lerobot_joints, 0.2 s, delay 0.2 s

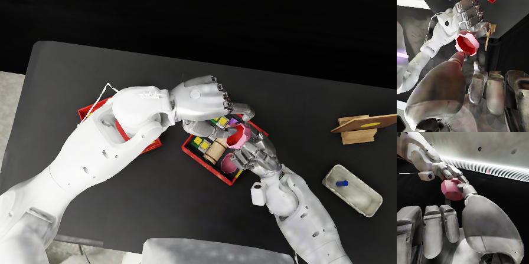R joints 29 -24 40 74 -20 33 22, 405 -23 258, -3 60 80, -64 -62 45, 35, tips -50 -73 197, -48 -118 197, -26 -77 96, -8 -80 90, 10 -87 79. L joints 50 -39 46 101 -117 17 24, 427 -10 307, -5 -68 -73, 76 -50 42, 22, tips -46 80 192, -45 110 193, -25 79 99, -6 81 93, 14 87 84. Camera 257 46 1030, 19 3 -98, 18 -98 0
{"right_j1.pos": 28.8, "right_j2.pos": -24.1, "right_j3.pos": 40.1, "right_j4.pos": 74.3, "right_j5.pos": -20.0, "right_j6.pos": 33.0, "right_j7.pos": 22.2, "right_grip.pos": 36, "right_thumb_x.pos": -50.5, "right_thumb_y.pos": -73.1, "right_thumb_z.pos": 196.6, "right_index_x.pos": -48.1, "right_index_y.pos": -117.9, "right_index_z.pos": 197.4, "right_middle_x.pos": -26.4, "right_middle_y.pos": -77.1, "right_middle_z.pos": 95.7, "right_ring_x.pos": -8.4, "right_ring_y.pos": -80.3, "right_ring_z.pos": 90.1, "right_little_x.pos": 9.8, "right_little_y.pos": -86.6, "right_little_z.pos": 79.1, "left_j1.pos": 49.8, "left_j2.pos": -39.3, "left_j3.pos": 46.4, "left_j4.pos": 100.6, "left_j5.pos": -117.1, "left_j6.pos": 16.8, "left_j7.pos": 24.2, "left_grip.pos": 23, "left_thumb_x.pos": -45.7, "left_thumb_y.pos": 80.1, "left_thumb_z.pos": 192.2, "left_index_x.pos": -44.6, "left_index_y.pos": 110.5, "left_index_z.pos": 193.0, "left_middle_x.pos": -24.7, "left_middle_y.pos": 79.2, "left_middle_z.pos": 98.6, "left_ring_x.pos": -5.5, "left_ring_y.pos": 81.1, "left_ring_z.pos": 93.2, "left_little_x.pos": 13.8, "left_little_y.pos": 86.8, "left_little_z.pos": 83.6}

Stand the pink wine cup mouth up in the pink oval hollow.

{"right_j1.pos": 28.8, "right_j2.pos": -24.1, "right_j3.pos": 40.1, "right_j4.pos": 74.3, "right_j5.pos": -20.0, "right_j6.pos": 33.0, "right_j7.pos": 22.2, "right_grip.pos": 0, "right_thumb_x.pos": -50.5, "right_thumb_y.pos": -73.0, "right_thumb_z.pos": 196.7, "right_index_x.pos": -48.1, "right_index_y.pos": -117.9, "right_index_z.pos": 197.4, "right_middle_x.pos": -26.5, "right_middle_y.pos": -77.1, "right_middle_z.pos": 95.6, "right_ring_x.pos": -8.3, "right_ring_y.pos": -80.2, "right_ring_z.pos": 90.3, "right_little_x.pos": 9.8, "right_little_y.pos": -86.6, "right_little_z.pos": 79.1, "left_j1.pos": 50.3, "left_j2.pos": -39.2, "left_j3.pos": 44.7, "left_j4.pos": 100.2, "left_j5.pos": -117.3, "left_j6.pos": 15.4, "left_j7.pos": 23.4, "left_grip.pos": 21, "left_thumb_x.pos": -45.7, "left_thumb_y.pos": 80.1, "left_thumb_z.pos": 192.2, "left_index_x.pos": -44.9, "left_index_y.pos": 111.3, "left_index_z.pos": 193.3, "left_middle_x.pos": -24.7, "left_middle_y.pos": 79.2, "left_middle_z.pos": 98.6, "left_ring_x.pos": -5.5, "left_ring_y.pos": 81.1, "left_ring_z.pos": 93.1, "left_little_x.pos": 13.8, "left_little_y.pos": 86.8, "left_little_z.pos": 83.6}
